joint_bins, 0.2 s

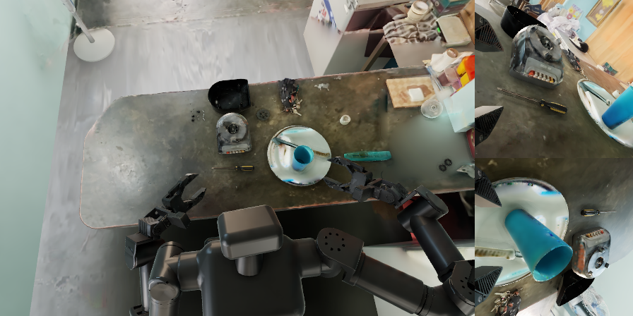R joints -69 -126 95 -123 -25 -35 28, 297 -347 108, 57 61 -54, 78 -21 59, 71. L joints 43 15 27 -153 -15 -7 -58, 303 151 94, 65 -66 -38, -68 -28 -68, 66. Camera 52 13 1136, 30 -2 -95, -10 -99 -2

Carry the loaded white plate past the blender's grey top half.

119 139 138 156 180 92 95 130 107 151 87 135 91 120 140 130
